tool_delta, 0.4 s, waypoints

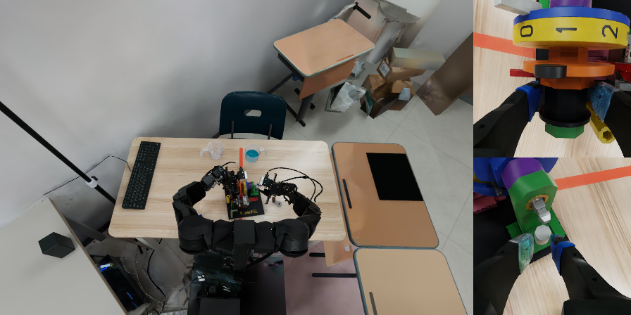R 138 1200 512, -68 64 35, 34 -15 93, 15. L 19 1176 502, 42 90 6, 17 -2 -99, 44. Camera 1268, 2 87 50, 100 -2 0

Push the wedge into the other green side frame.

R501501505500500500485 L500499499500500500456
